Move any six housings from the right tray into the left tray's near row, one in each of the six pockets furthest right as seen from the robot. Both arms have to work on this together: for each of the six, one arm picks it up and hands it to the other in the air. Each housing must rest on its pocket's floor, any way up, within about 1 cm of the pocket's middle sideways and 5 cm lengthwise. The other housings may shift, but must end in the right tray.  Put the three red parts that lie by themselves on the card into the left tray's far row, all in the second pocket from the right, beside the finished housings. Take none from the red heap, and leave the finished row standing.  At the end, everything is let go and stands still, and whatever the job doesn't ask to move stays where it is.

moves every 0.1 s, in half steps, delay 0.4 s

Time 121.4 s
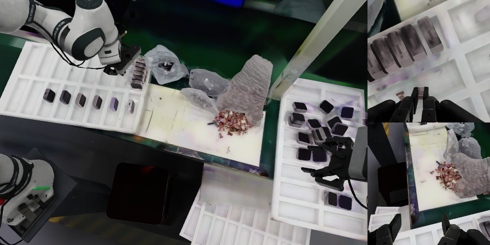C571 R589669280442577528543500590066e560558181 L438712378500600500445500417013e392561311

L507498501
L503500498
hold
hold
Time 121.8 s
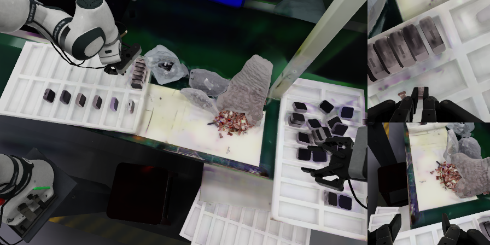C571 R589669280442577528543500590066e560558181 L439711379500600500444500417013e392562311

hold
hold
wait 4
L498508501
L498516501
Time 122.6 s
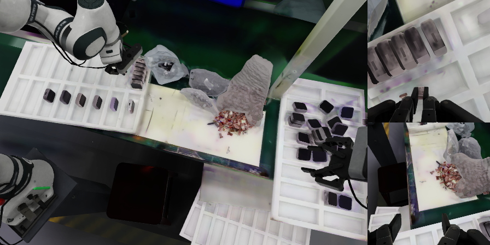C571 R589669280442577528543500590066e560558181 L440711379500600500444500417013e393562311

L500514500500500500517
L501512502500500500517
L502506503502500499517
L503504505502500499509
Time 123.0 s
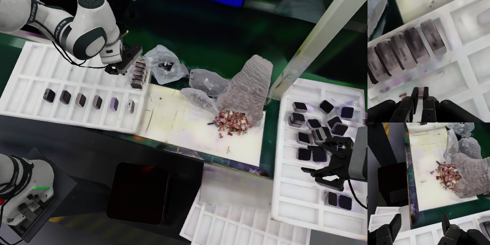C571 R589669280442577528543500590066e560558181 L440711379500600500444500417013e393562311

L503478505
L502456503
L499416503
L496380497
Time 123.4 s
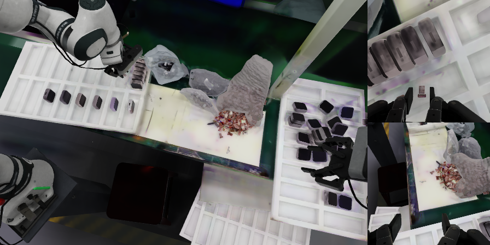C571 R589669280442577528543500590066e560558181 L439713378499600499444499417030e393562312

L505356488502502499500
L516348475501504497500
L556382444499512498500
L591422417498520497500
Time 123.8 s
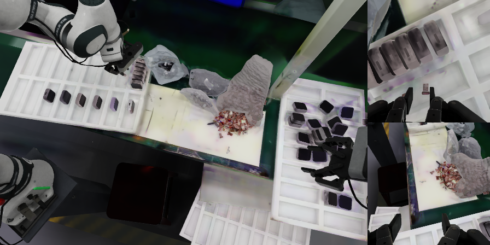C571 R589669280442577528543500590066e560558181 L440708380499600500444499417030e392561310

L621466396498526497500
L638496386496528497500
L643510386496528497500
L642516393497528499500
